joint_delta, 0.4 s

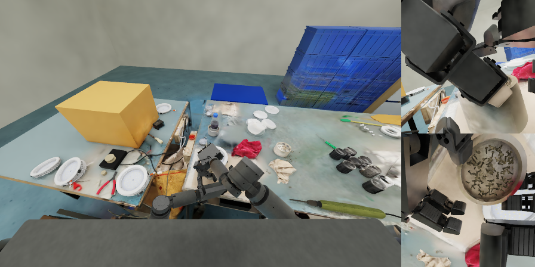R joints -89 115 -154 98 127 71 10, 408 -56 99, -16 -31 -94, -98 16 11, 61, tips -58 -55 143, -78 -131 143, -47 -136 136, -6 -90 64. L joints -67 -119 -79 85 -51 -54 19, 385 -56 93, 94 27 -20, 30 -94 16, 122, tips -61 50 146, -91 186 128, -71 214 122, -11 105 33. Torso joints 68. Base. Camera 57 1 699, 71 0 -71, 0 -100 0

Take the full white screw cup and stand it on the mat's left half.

R458496484531474501490486t500501500i500499500m500500500r500500500 L492511509498494508492502t501501500m500499500r500500500 B500500500
